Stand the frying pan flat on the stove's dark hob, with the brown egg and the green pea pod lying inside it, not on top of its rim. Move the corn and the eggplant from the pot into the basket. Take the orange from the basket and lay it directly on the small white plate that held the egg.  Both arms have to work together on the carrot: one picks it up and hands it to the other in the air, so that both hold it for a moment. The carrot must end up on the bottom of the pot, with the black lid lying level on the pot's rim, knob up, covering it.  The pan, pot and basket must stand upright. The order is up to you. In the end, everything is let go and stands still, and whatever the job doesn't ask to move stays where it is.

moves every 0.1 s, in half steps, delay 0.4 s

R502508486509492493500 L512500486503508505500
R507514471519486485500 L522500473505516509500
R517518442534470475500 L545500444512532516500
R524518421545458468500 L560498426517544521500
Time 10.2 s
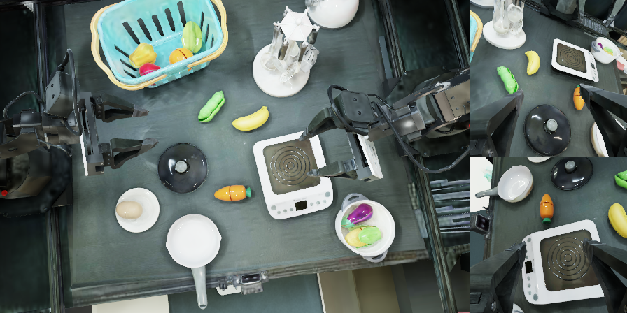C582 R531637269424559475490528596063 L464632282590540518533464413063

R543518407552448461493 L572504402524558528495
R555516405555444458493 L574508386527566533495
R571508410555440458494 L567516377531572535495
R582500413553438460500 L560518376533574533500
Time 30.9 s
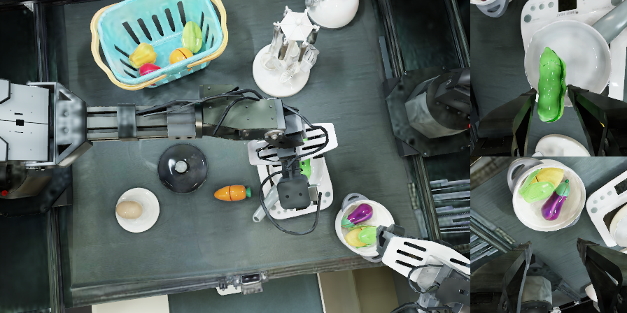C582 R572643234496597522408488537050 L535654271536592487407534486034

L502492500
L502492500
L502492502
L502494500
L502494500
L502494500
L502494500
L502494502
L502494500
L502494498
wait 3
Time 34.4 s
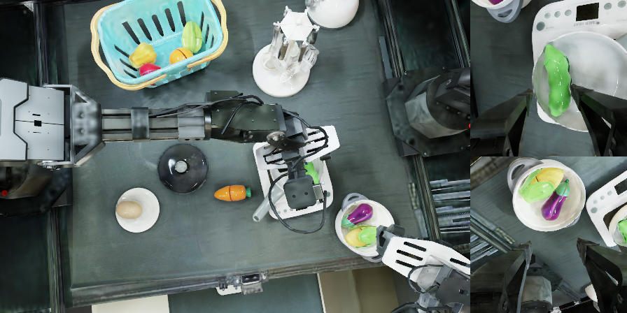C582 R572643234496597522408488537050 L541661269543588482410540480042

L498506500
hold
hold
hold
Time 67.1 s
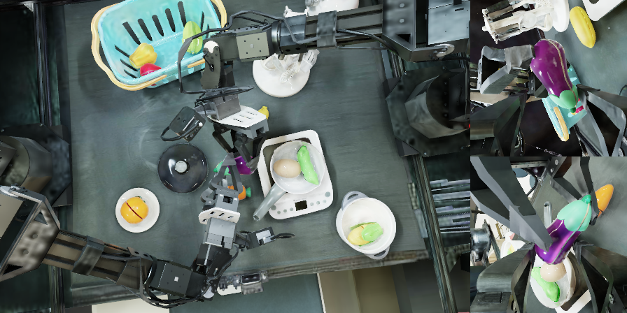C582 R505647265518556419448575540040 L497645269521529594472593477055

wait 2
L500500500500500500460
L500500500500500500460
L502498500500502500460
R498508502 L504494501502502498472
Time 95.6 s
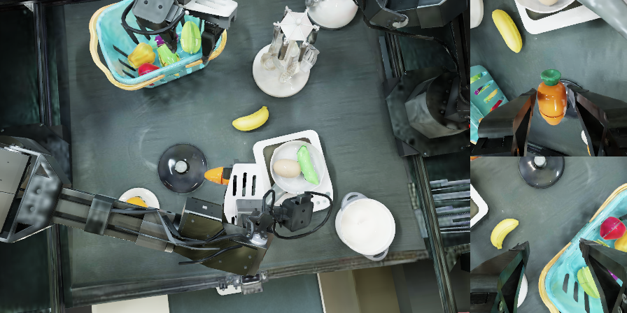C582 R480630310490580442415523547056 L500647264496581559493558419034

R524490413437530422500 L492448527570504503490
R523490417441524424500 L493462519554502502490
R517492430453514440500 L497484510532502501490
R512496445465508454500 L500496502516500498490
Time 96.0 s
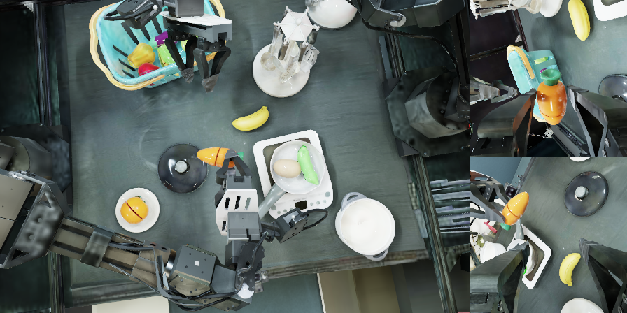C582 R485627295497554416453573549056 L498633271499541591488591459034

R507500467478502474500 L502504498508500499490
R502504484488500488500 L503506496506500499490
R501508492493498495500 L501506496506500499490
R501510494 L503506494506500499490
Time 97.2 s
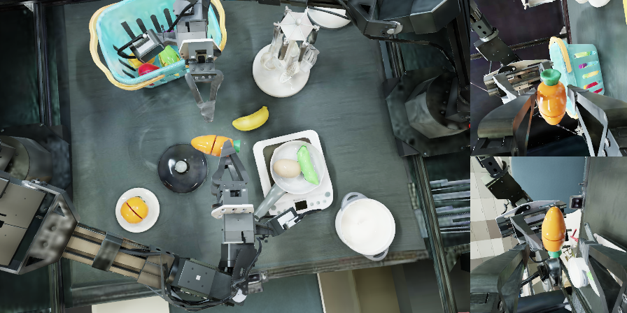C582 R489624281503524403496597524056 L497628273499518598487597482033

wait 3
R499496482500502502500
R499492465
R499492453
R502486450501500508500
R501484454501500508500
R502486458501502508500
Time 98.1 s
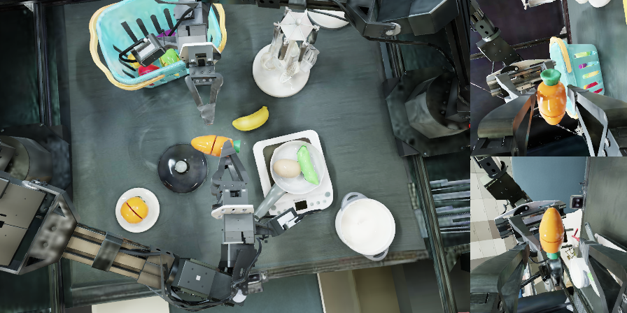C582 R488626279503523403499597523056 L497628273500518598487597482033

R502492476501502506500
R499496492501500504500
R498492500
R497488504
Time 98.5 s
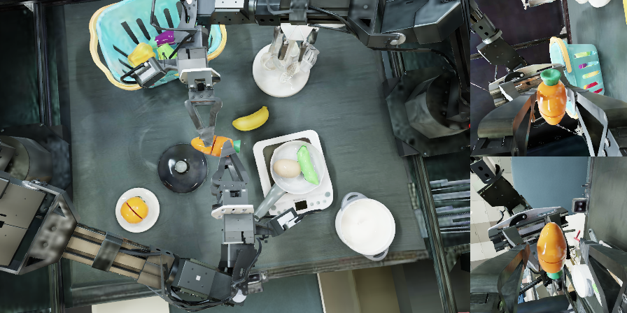C582 R489628270503523403499597523056 L497628273500518598487597482033

R497490504
R497490504
R497490504
R497490504
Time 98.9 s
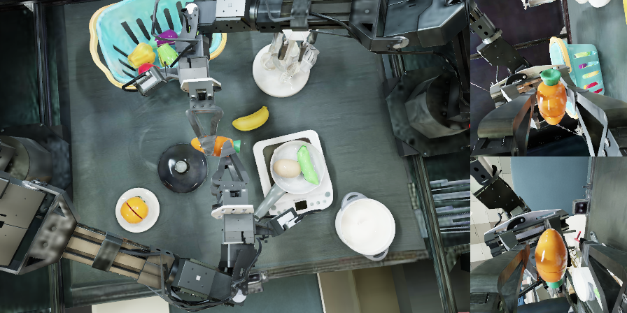C582 R489629269503523403499597523056 L497628273500518598487597482033

R497490504
R497490504
R499492504
R500494502
R500496502
R500496500
R500496500
R500496500
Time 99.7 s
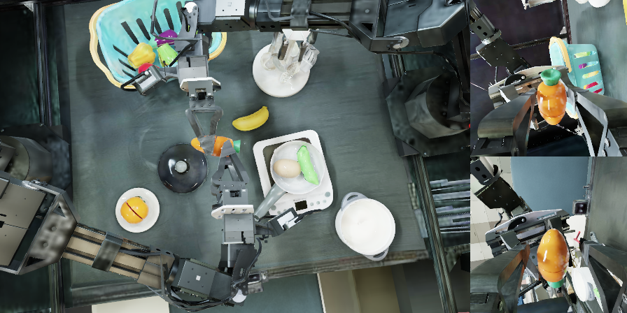C582 R489628269503523403498597523056 L497628273500518598487597482033

hold
R500496500
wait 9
R500502502500502500460
R500502500500502500460
R500500500500500500460
R502500500498500498468
R500502500498500498468
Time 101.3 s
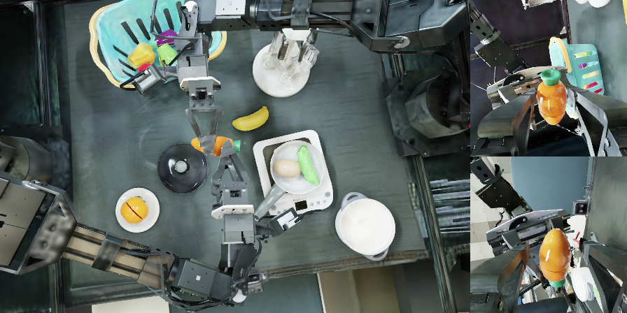C582 R489628269503523403497597523041 L497628273500518598487597482033

R502500498498500498468
hold
hold
hold
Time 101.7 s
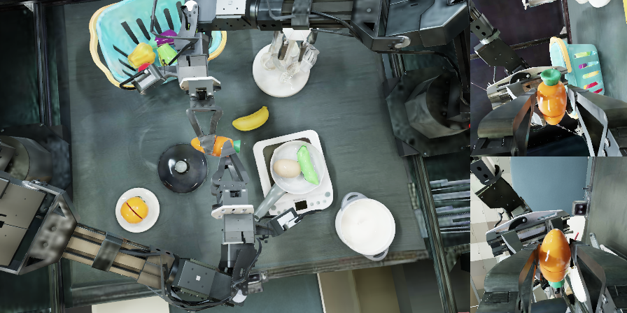C582 R489628269502523403497597523032 L497628273500518598487597482033

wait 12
L500500500500500500515
L500500500502500500515
L500500500500500500513
R498504500
R496504501
R496502499
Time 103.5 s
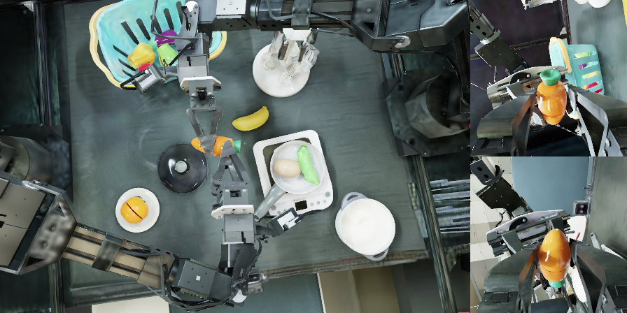C582 R489627269503523403497597523032 L497628273499518598487597482045

R498504500
L501494480
R500504500 L500490460
L500478435490502500500
L500464423478504499500
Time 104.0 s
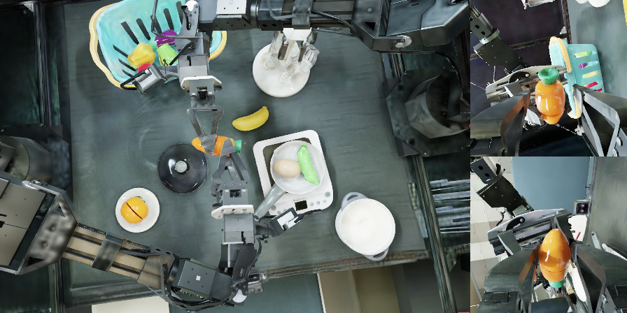C582 R489627269502523403498597523032 L497628273500518598487597482047

R505500519 L488448435453506493500
R510496538 L473438453433508490500
R543508525519500505490 L434426494422510484500
R572522507539500508490 L405428526422510484500
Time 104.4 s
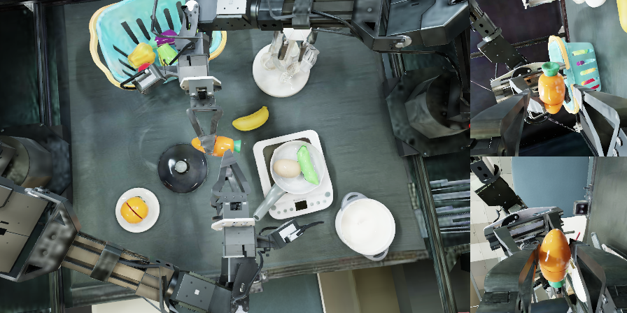C582 R489627269502523403497597523032 L497625265500524597487596477047

R599530473549498512490 L385442551419508486500
R614540445551494510490 L377454560417508487500
R622550430553492508490 L377460562417510487500
R624554428553492508490 L378464556417512487500
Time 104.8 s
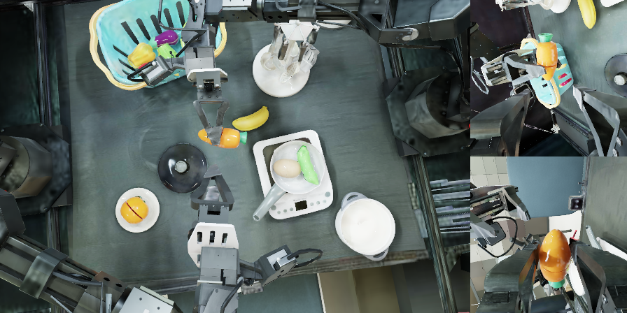C582 R495629273501532405497595532032 L488615260509561579490579440047

R623558434553494508490 L391472548427510489500
R621558436553494508490 L407476540435508488500
R621560438554494506490 L434488524451506492500
R621560438554494506490 L453494515462506494500
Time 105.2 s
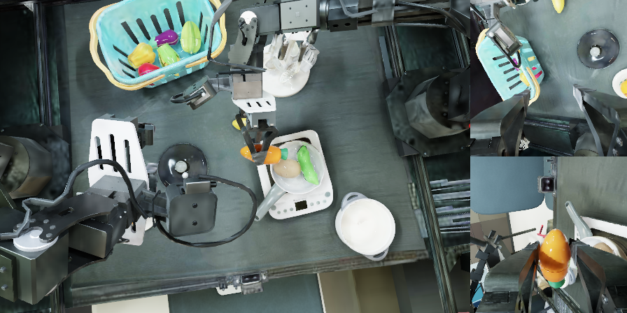C582 R515636263500560420490579560032 L466605271519591538490540409047

R621560440556492507490 L479506503478504499500
R621562440556490507490 L492510497490504502500
R618562441554490506490 L503514494495504503500
R618564443552490506490 L505514495495504503500
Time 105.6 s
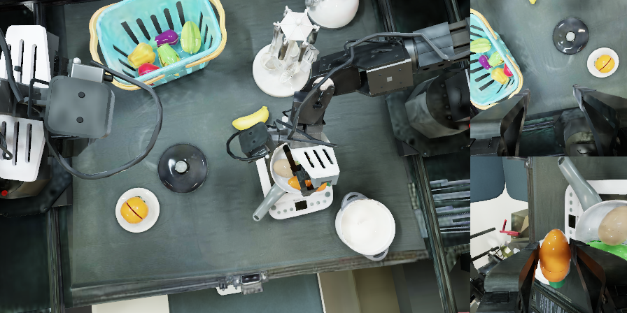C582 R536644252498582443485556582032 L452599279526596508488511401047

R600570453552488506490 L505514495497504504500
R583574462552488506490 L505514495497502506500
R549574481544490503490 L506512499
R521564493536490501490 L504508499
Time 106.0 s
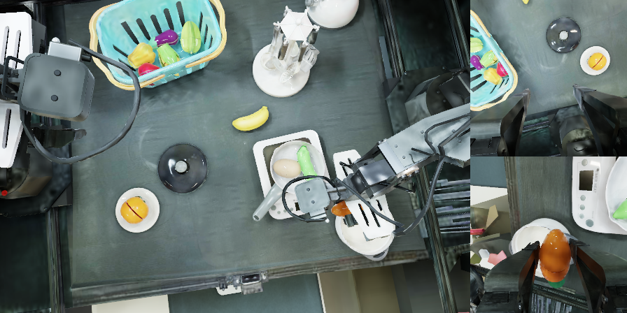C582 R558652240496596471483528594032 L451599279527596504488508401047

R496540497522496503490
R492524497512498502490
R495516495506498501490
R497514495
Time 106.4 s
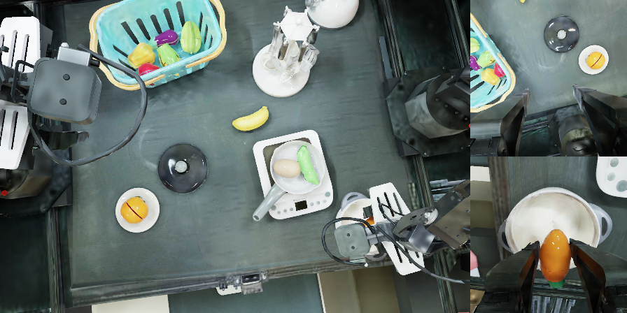C582 R570662236496600495477504597032 L451601278525597503488506401047

R497512495
R496512497
R498508498
R498506498
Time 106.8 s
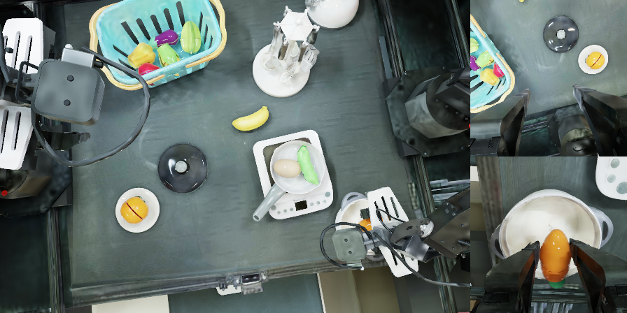C582 R569664236495600498478501597032 L451601278525597503487506401047

hold
hold
hold
hold
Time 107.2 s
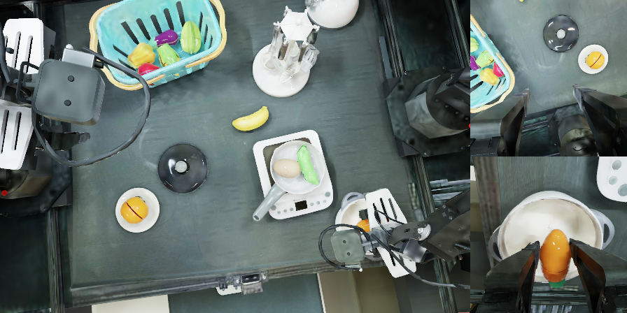C582 R569665236495600500477499597032 L451601278525597503487506401047

R500518502
R499536506502498500490
R499544506
R502546510
R502542512
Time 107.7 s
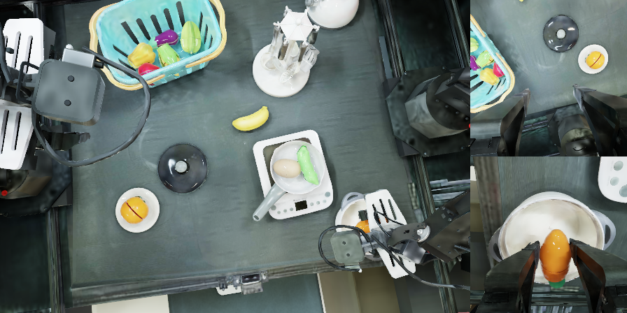C582 R569666235495600500477499597032 L451601278525597503487506401047

R504540513
R503524509
R502510502500500500490
R501504504500500500514
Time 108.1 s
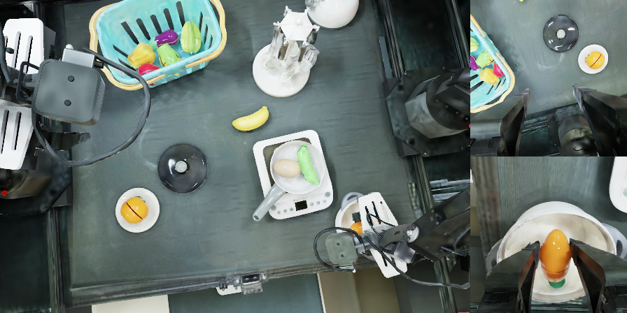C582 R568672234494600499475499597032 L451601278525597503487506401047

R503504505500502498508
R505504507502502498506
R503504507
R503502507
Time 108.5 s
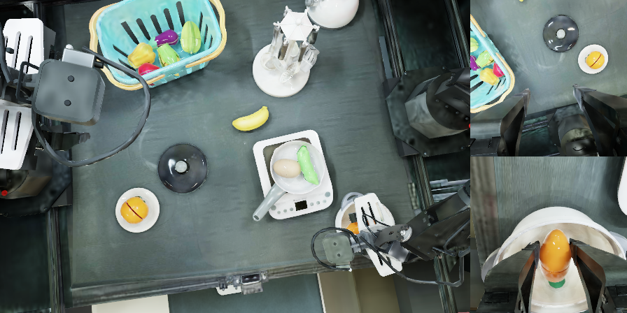C582 R567675234494600499475499597033 L451601278525597503487506401047

R503502507
R503502505
R501502504
R501502504
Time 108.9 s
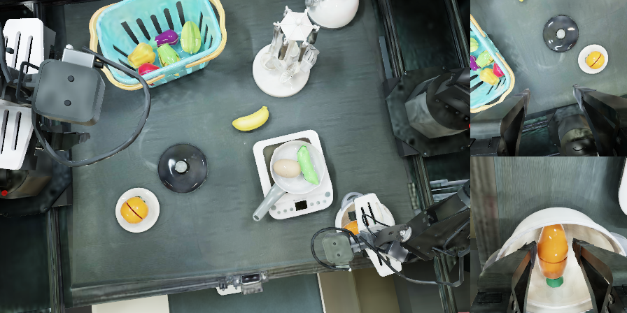C582 R567675234494600499476499597040 L451601278525597503487506401047

R503502505
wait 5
R498472498498498502500
R501444496496498501500
R499412494495498503500
R496394489495498505500
R453396503493496507500
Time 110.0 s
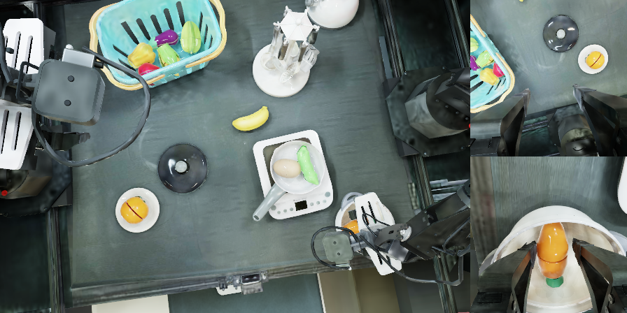C582 R568675235495600500476498597040 L451601278525597503487506401047

R416408520493496507500
R375446537495498507500
R357480547499500506500
R351494546497498504500
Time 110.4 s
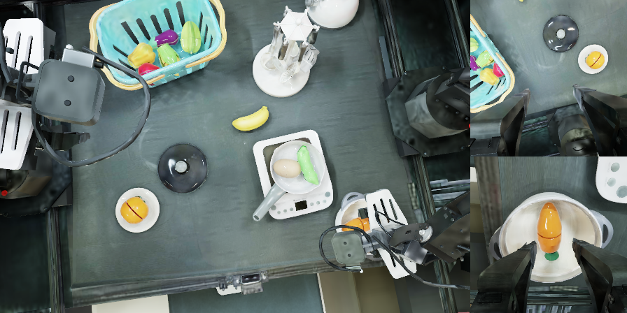C582 R568660236494600500474499597040 L451601278525597503487506401047

R353498546497498504500
R351496548497498506500
R349494546497498508500
R349494548497496508500
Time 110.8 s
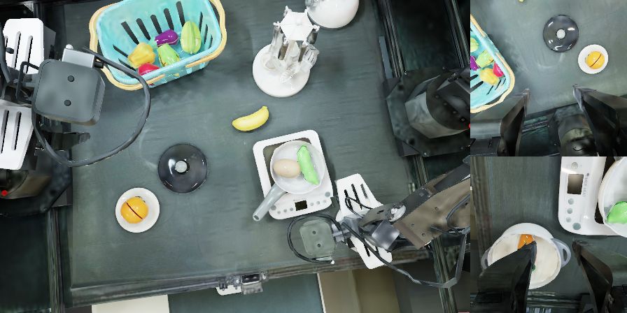C582 R546655244492600499472499596040 L451601278525597503487506401047

R347492547495498507500
R349492550495498507500
R346492551497498508500
R348490554497498508500
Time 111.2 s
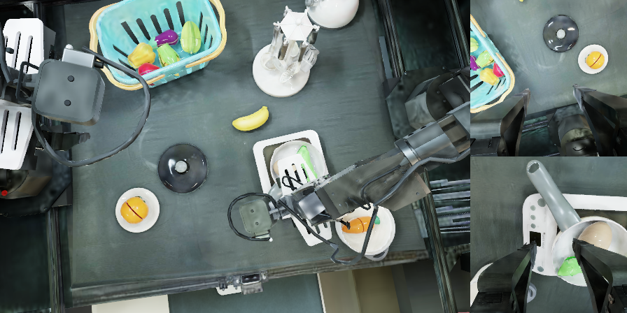C582 R522656252490599498470498595040 L451601278525597503487506401047

R348488554497496510500
R357498549497496510504
R363506546497496510500
R400516529497498510500
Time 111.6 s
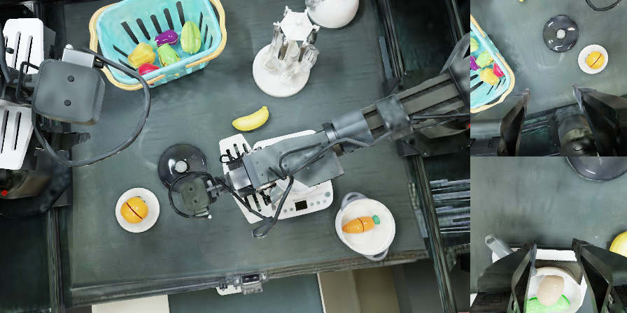C582 R497657261488599497468499595040 L451601278525597503487506401047

R437522517497498508500
R465508503497498508500
R478490499497498508500
R482478499497498508500
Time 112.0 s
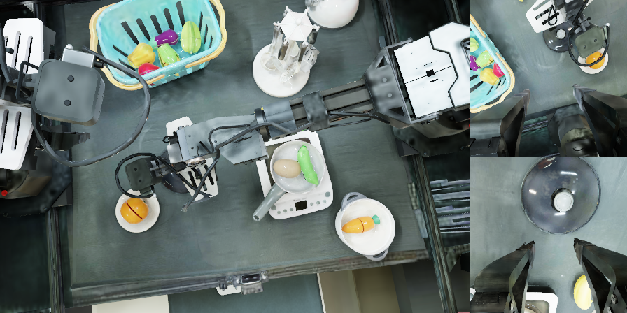C582 R476662269487599496467499594043 L451601278525597503487506401047

R482476499497498508500
R484476500497498508500
R486478500499498508500
R490480502499500506500
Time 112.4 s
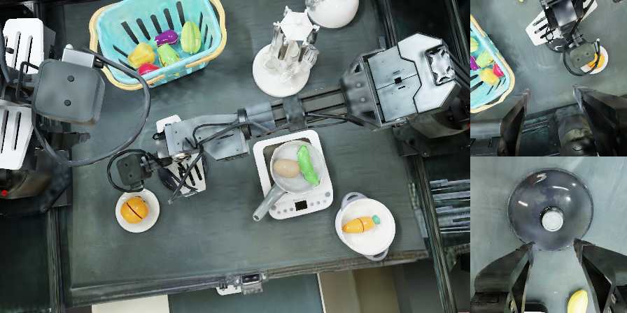C582 R473665270487599496467499594043 L451601278525597503487506401047

R492482501
R494484501
R498488502
R498488502
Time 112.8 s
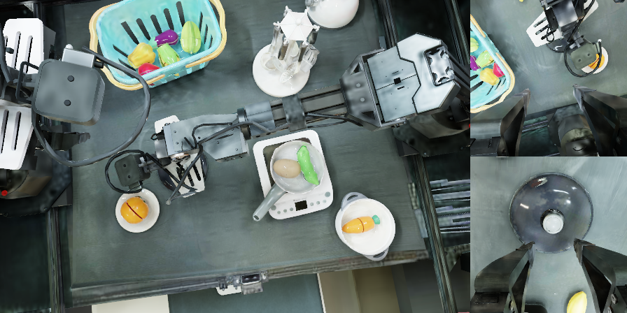C582 R472665269485599495466499594043 L451601278525597503487506401047

R498490502
R498492502
R498492502
R500496500
R498496500
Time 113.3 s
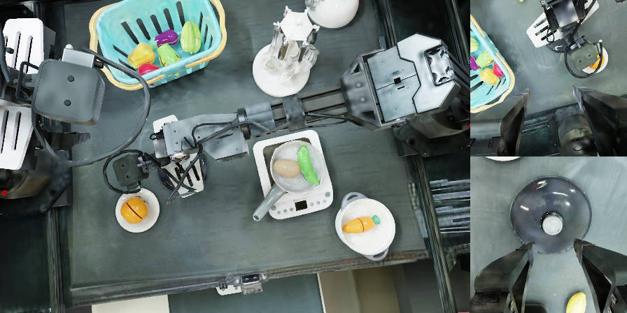C582 R472664269484599495466499594043 L451601278525597503487506401047

hold
hold
hold
R501526492500498498500
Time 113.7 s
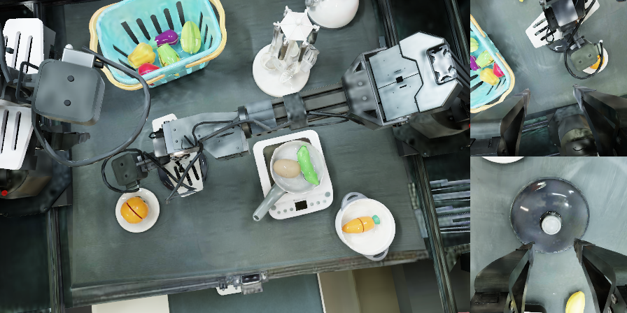C582 R471663269483598495466499594043 L451601278525597503487506401047

R501548482
R501566480501498496500
R507582483501498492500
R508582485502498490500
R506576487501498492500
R505548495501500496500
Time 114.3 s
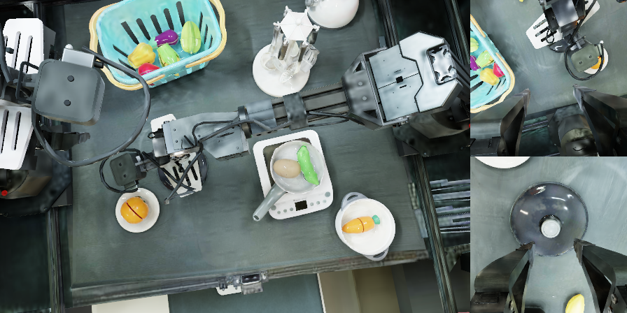C582 R470664269481598494466499594043 L451601278525597503487506401047

R498518500
R502514498
R504514499
R505520497
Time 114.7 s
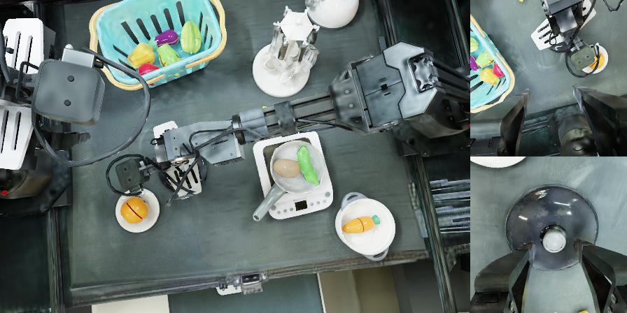C582 R469672268482598495465499594043 L451601278525597503487506401047

R507520497
R507522497
R507522497
R506522499
